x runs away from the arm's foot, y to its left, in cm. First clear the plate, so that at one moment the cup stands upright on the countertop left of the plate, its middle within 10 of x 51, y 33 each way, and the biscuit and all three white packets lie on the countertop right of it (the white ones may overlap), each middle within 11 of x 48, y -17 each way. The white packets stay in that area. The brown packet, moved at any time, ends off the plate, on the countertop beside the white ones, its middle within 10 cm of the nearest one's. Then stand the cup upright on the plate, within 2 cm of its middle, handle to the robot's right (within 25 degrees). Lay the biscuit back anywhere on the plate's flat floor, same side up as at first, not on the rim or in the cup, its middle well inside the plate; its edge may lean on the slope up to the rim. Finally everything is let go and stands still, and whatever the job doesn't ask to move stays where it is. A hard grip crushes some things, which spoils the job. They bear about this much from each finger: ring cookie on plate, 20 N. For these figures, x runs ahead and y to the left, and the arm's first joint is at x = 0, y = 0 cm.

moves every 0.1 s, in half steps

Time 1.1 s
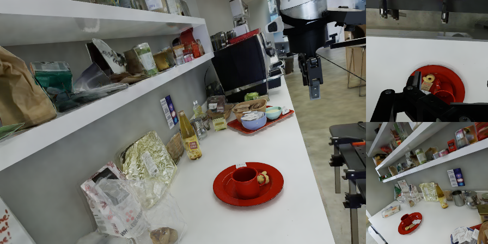C517 R570551385504599512464513408085e684459367

R482520512498498499460
R464540525498496501460
R461542526498496501460
R452554538496494499463
R445558547496494499472
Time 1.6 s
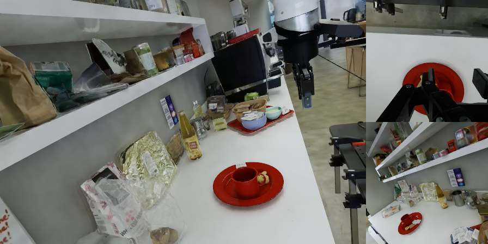C517 R566557387503599510464511407048e677456369

R437564553496492499482
R432568556496492499492
R428570555496492499500
R426566554496490499500
R425566553496490499500
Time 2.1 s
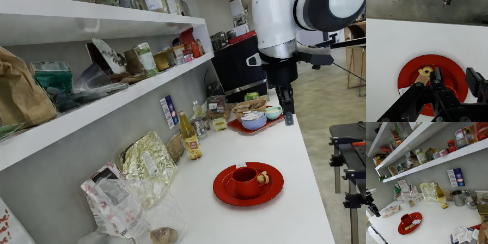C517 R556570394502600508467508406035e659450373

R423566553496490499500
R423566553496490499500
R422568555496490499500
R422570555496490501500
R422570555496492501500
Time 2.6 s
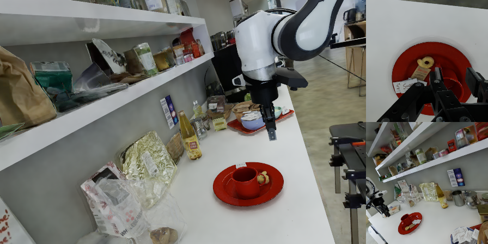C517 R544581402501600505471505404035e639448381

R422572555496492501500
R422572555496490501500
R422570555498490501500
R422570555498490501500
R427566552498490501500
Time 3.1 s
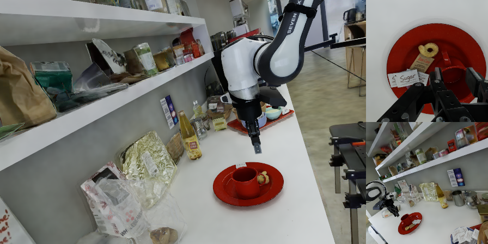C517 R534593408501600502474503403035e622451389

R435558546498492501500
R442550542498492501500
R455536535499492502500
R460528530499494502500
R467522528501494502500
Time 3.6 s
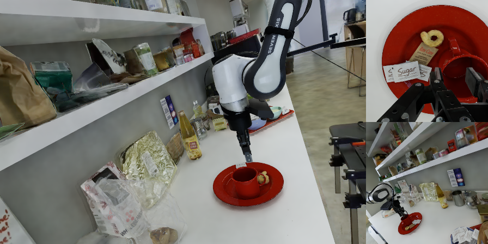C517 R526602413501600500477500403035e609457396

R470518527501494502500
R474516526501494502500
R476516525501494502500
R476514525501494502500
R478514525
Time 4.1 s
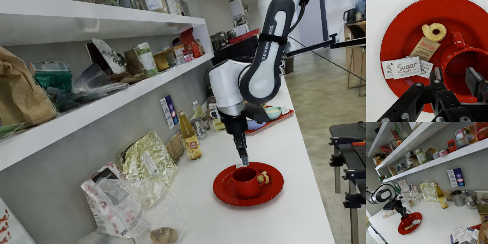C517 R523604415501600499478499403035e606459398

R479512523
R483508522
R486504519
R489502518
R491500516
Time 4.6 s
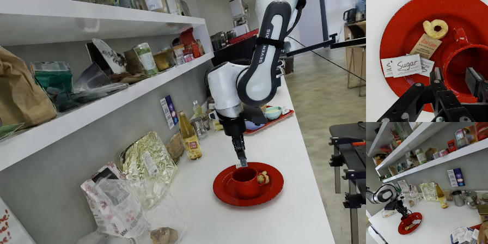C517 R521606416501600499478499402035e604461399

R491500516
R494500515
R495500509
R499502504
hold
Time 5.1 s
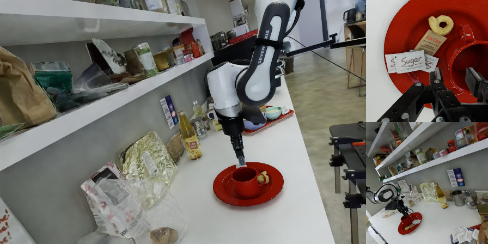C517 R521606418500600500480500402035e604461400

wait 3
R499504498
R499510498
R499516498
R499520498500502500500
R497522497
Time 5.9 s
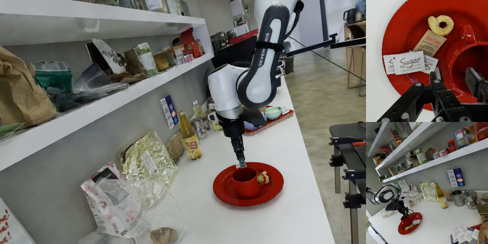C517 R521608418500600500480500402035e603462400

R496522499501504498500
R496520499
R494518498
R494518498
R495520496
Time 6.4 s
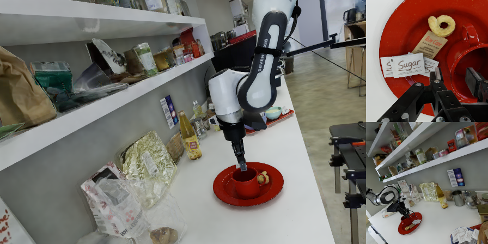C517 R520612418500600499481499402035e600464402

R497520497502506501500
R497522497502506501500
R497518497500506500500
R497518497501506498500
R497518497502506499500
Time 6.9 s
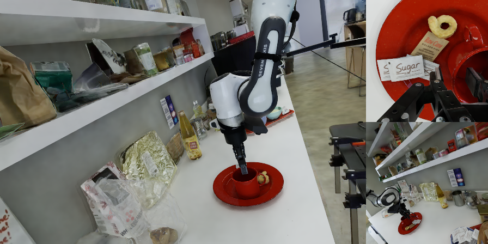C517 R520615418500600499481499402035e598465402

R497520497502506501500
R497522497502506501500
R497520497502506501500
R497514497502506499500
R497506497502506499500
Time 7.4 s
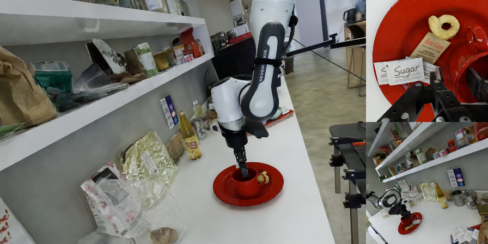C517 R520618418500600499481499402035e596467403

R497502497502508499500
R497500497502508499500
R499500498502506499500
hold
hold
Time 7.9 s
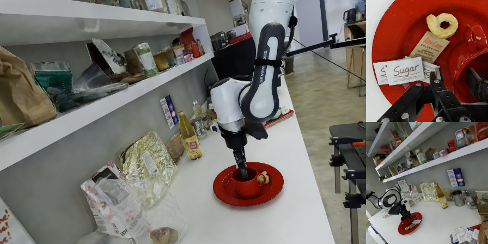C517 R520619418500600500479500402035e595467403

hold
hold
hold
hold
R500498500498500499464
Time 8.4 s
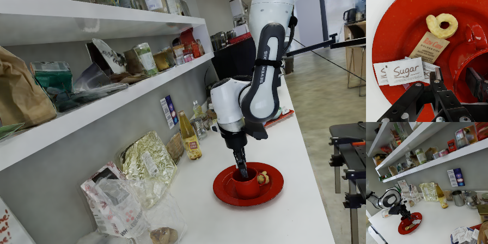C517 R520619418500600501478501402034e595468402

R501498498498500499464
R501498498498500499467
R502500499498500499477
R502500499498500499487
R502500499498500499489
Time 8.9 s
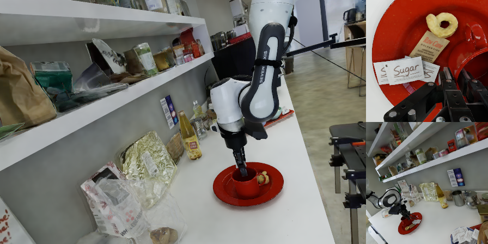C517 R520618418500600501478501402011e595467402

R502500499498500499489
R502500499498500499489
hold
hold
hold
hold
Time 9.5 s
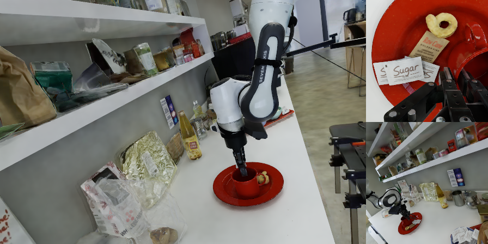C517 R520618418500600500478500403011e596467403

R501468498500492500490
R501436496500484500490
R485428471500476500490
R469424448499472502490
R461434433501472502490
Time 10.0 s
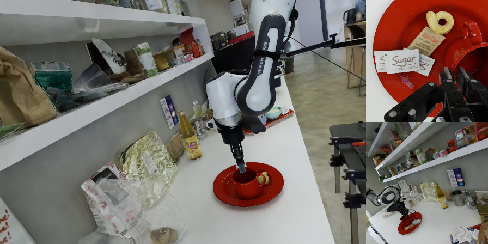C517 R518612415501600500488500401008e598465401

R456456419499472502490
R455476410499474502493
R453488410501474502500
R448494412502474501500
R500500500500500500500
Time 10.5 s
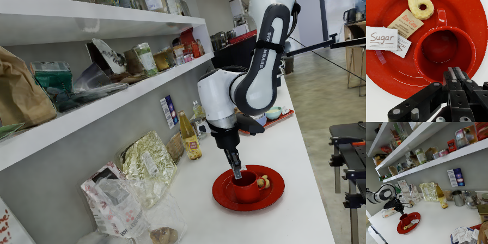C517 R511607399501600499502499400000e598464397

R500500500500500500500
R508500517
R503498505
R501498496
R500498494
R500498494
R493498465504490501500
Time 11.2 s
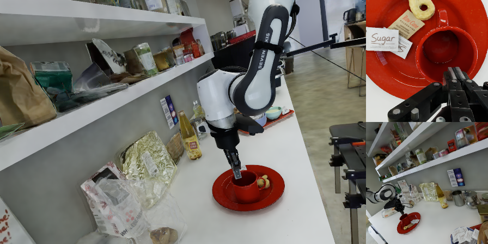C517 R511607401501600498501498400000e598464397

R484496437508482502500
R482496431510480503500
R476496423513478504500
R471498425517478505500
R465498424519478507500
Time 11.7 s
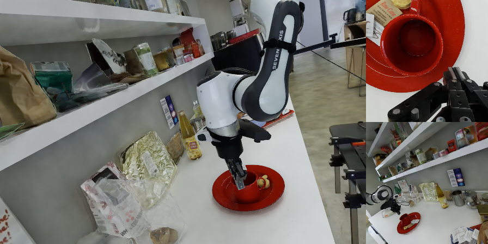C517 R509607385500600503516503401000e596464392

R468498443515484506500
R471526456513488506500
R471554469512490503500
R472562480512494503500
R472574488507496504500
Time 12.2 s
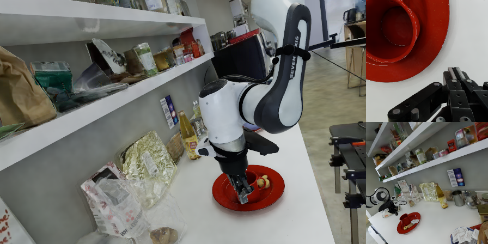C517 R508612375500600508525508404000e592467387

R472572496505500505500
R472566503504502507500
R473556507504502507500
R476540506504502507500
R476532504504502507500
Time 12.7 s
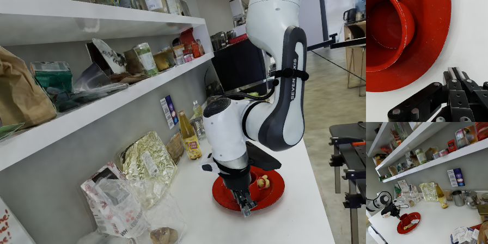C517 R507622375500600509526508404000e586473386

R477526502504502507500
R479524502504502507500
R479524502504502507500
R481526503502502507500
R481526503502502507500
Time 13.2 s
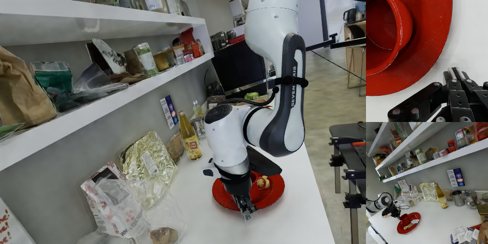C517 R507626375500600509526509404000e584475386

R481522503502502507500
R480516505504502507500
R481510503504502507500
R481506503504502507500
R481504501504502507500
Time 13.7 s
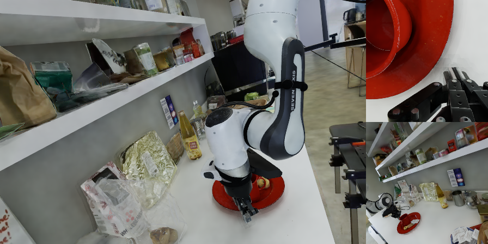C517 R506627375500600509526509404000e582477386

R481504503504502507500
R485506502503502505500
R491506502
R496504501
hold
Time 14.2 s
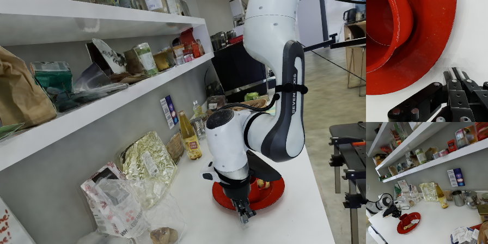C517 R504628375497599511525511404000e582478385

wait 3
R504498507
R506498514
R508498517
R509498521
R512498522
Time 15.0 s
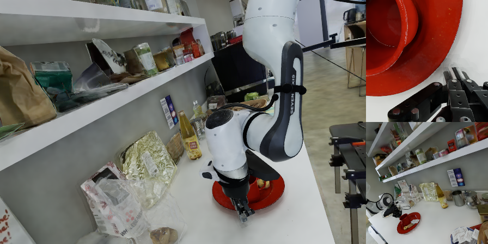C517 R504628377497599511524512404000e582478386

R513498520
R515498521
R517496521
R519496520
R519494522
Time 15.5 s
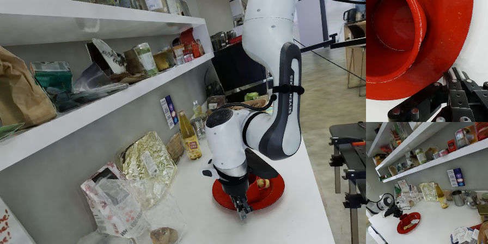C517 R504629380497599512523512403000e582478386

R519494522
R520494524
R521492521
R520492518
R519492514499494498500
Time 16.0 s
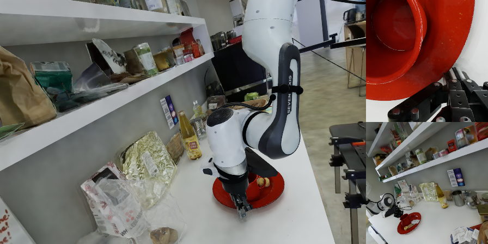C517 R505629382497599511522512403000e582478388

R520492512499494498500
R518492511
R518492509
R518490509
R513490506
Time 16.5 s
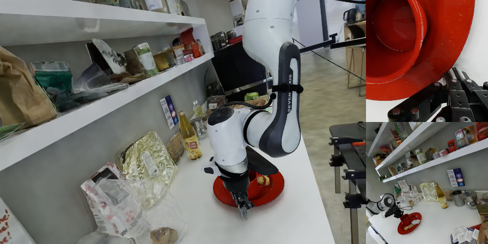C517 R506629384497599511525512404000e582477388

R508492500
R504494495
R500498494
R498500493
R495502495
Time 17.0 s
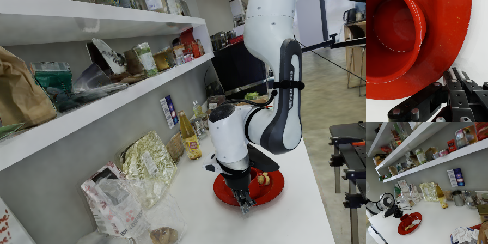C517 R508628384497599511525511404000e583476389

R495502495
R497502497
R496502499
R496502501
R496502501
R496502499
R496502499
R496502499
R496502499
hold
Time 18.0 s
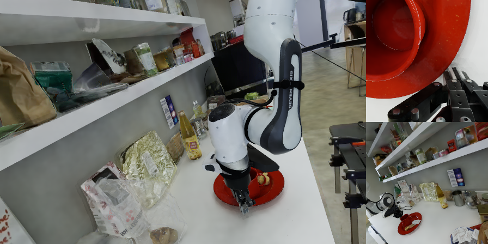C517 R507627384497599511525511404000e583476389

hold
R501504498
R501504498
R498474493498504499500
R497442487
R498398491496516499500
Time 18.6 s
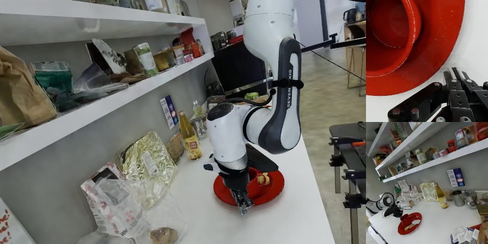C517 R506625382497600509522509403000e585475389

R506364502496526499500
R521372535496532499536
R538394565496534499536
R552430575497530497533
R561464584497528497524
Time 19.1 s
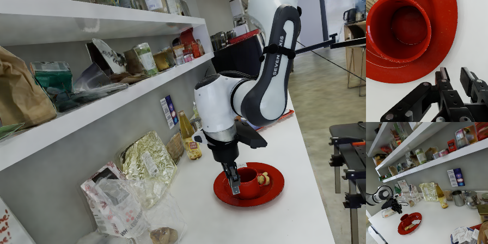C517 R506607388498600506502506400026e595466391

R563482584495524496515
R561490584495524496505
R557490585496522499500
R550488581496520501500
R544486571498518501500
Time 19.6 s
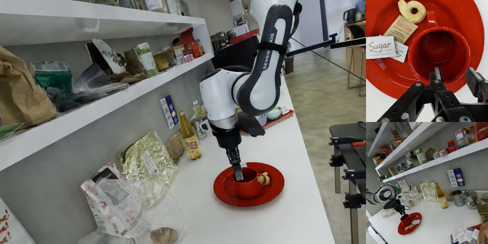C517 R513607404501600502486502401035e599463396

R537486558498514501500
R532488542499510502500
R528488533499508504500
R525488528501506504500
R523488527501504502500
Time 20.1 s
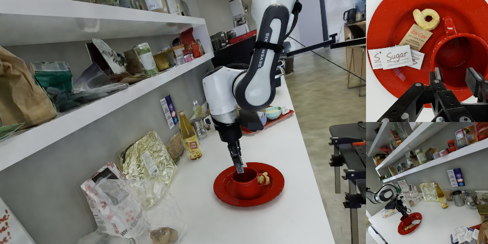C517 R517607411501600500478500402035e601463398

R523488527501504502500
R522488525
R522488525501504502500
R522488525
R519488520501502502500
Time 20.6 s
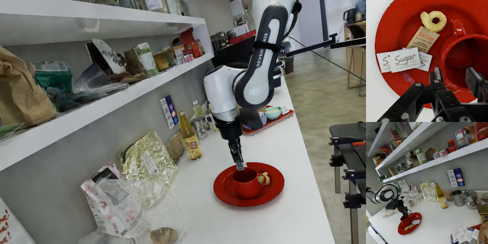C517 R518607415501600500475500403035e601462399

R518488516
R516488509
R515488506
R515488506
R515488506
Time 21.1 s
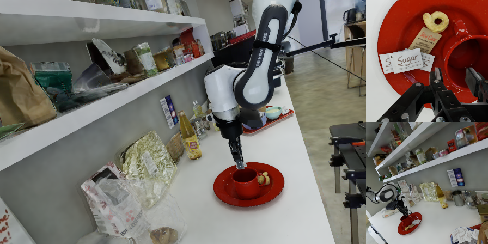C517 R519607416501600500475500403035e602462399

R513488506
R510492503
R506494502
hold
hold
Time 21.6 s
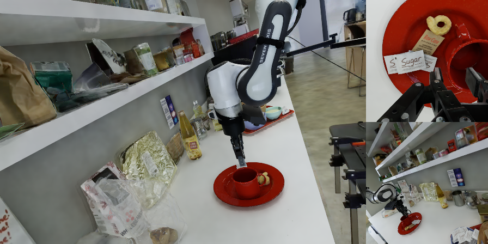C517 R520605417500600501475500403035e604460399

R496504499
R496504499
R496504499
R496504499
R496504499
R496504499
R496504499
R496504499
R496504499
R496504501
R496502501
R496502501
R496500501
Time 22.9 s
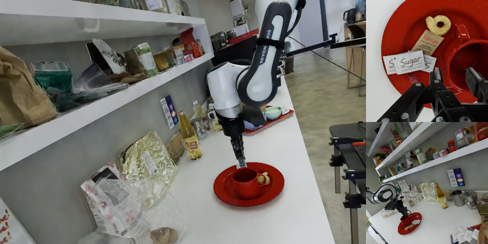C517 R520606416500600500475500403035e604461399

hold
hold
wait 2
R502506501
R502512501
R500518500500498500500
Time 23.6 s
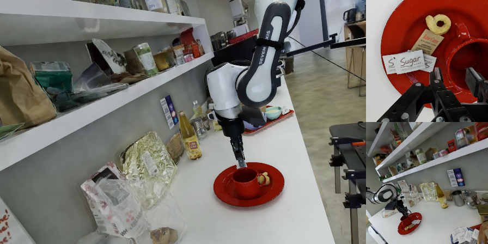C517 R520606416500600500475500403035e603461399

R498520501
R498522501500496500500
R497522503
R497518503
R497518503
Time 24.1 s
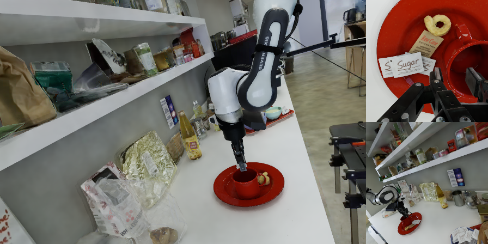C517 R520610416500600499475499403035e601463400

R497518503
R497520503502494501500
R498520506502494501500
R498522506502494501500
R498518506
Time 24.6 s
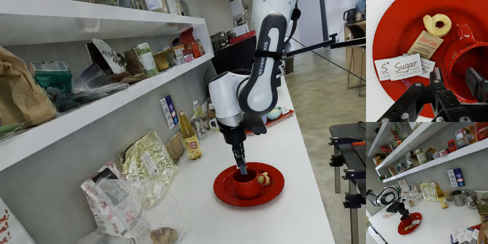C517 R520613416500600499476499403035e599465401

R498518506
R498518506
R498520506502494501500
R500522506502494501500
R500520506504494501500
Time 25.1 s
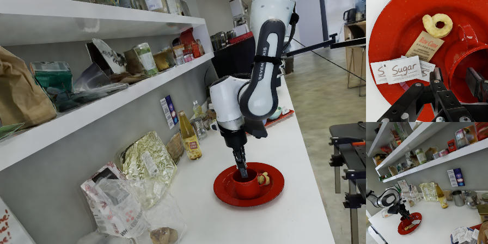C517 R520617415500600498476498403035e597466402

R500514508
R498508506504496501500
R498502506
R498500506
R500498506
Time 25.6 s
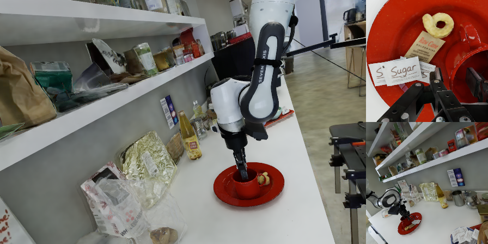C517 R519618416500600499476499403035e595467402

R500498506
R501500504
R501500504
hold
hold
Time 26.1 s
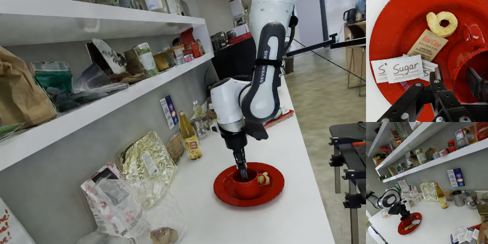C517 R519618416499600500479500402035e595467402

hold
R502500499500502500464
R502500499500502500464
R502500499500500500467
R502500499500500500477
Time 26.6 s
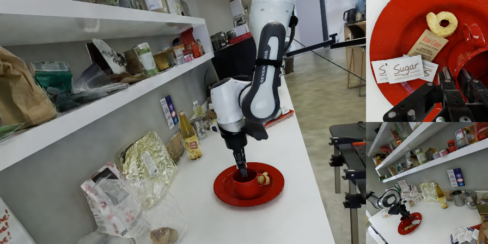C517 R519618416499600500478500402013e595467402

R502500499500500500487
R502500499500500500489
R502500499500500500489
R502500499500500500489
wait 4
R501468498500492500490
R501436496500484500490
R487426471498476499490
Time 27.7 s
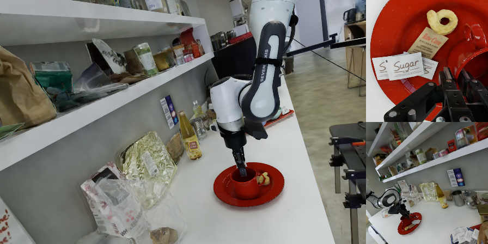C517 R519617416499600501479500402011e596467402

R477422448499468498490
R475432435499468496490
R469452425499468496490
R464470421499470496490
R463482419499470496490
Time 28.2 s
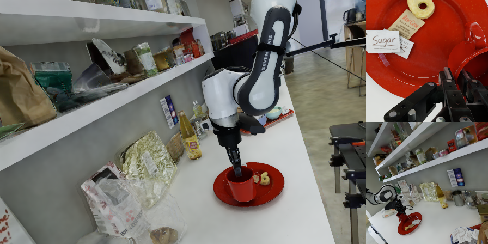C517 R512608404498600500496500400011e598464397

R459488418499470496490
R453494416499470496490
R452496420500470494490
R450504419500470494490
R449508423500470494490
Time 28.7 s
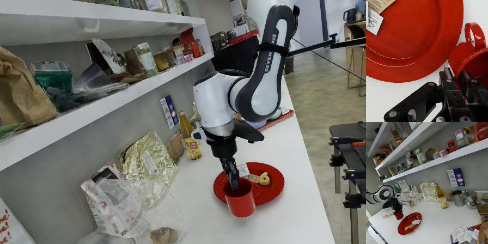C517 R505607390498600501509501400011e595466394

R455512433499472496490
R467524455499476496490
R479534478499478496490
R490538493500482494490
R492534500499484496490
